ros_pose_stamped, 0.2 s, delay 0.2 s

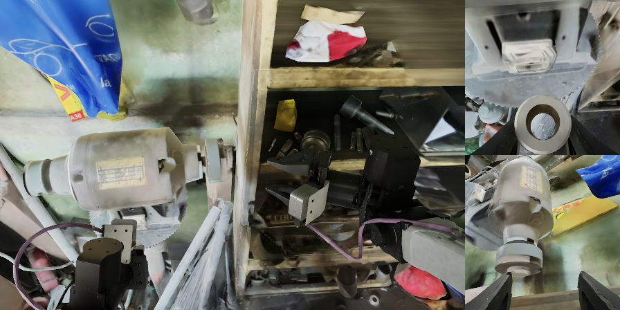R 343 -68 1094, 37 91 -19, 47 -1 88, 50. L 285 214 902, 73 -6 -68, -5 -100 4, 32. Camera 46 33 1585, 57 -5 -82, -5 -100 3
right_pose: {position: {x: 0.3427, y: -0.0684, z: 1.0942}, orientation: {x: -0.313, y: -0.705, z: -0.636, w: 0.022}}
right_gripper: {position: 0.0498}
left_pose: {position: {x: 0.2846, y: 0.2137, z: 0.9019}, orientation: {x: 0.917, y: -0.014, z: 0.397, w: 0.029}}
left_gripper: {position: 0.0321}

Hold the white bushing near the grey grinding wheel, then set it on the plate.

right_pose: {position: {x: 0.3386, y: -0.0690, z: 1.0939}, orientation: {x: -0.316, y: -0.702, z: -0.637, w: 0.037}}
right_gripper: {position: 0.0496}
left_pose: {position: {x: 0.3099, y: 0.2310, z: 0.8731}, orientation: {x: 0.885, y: 0.023, z: 0.464, w: -0.009}}
left_gripper: {position: 0.0179}
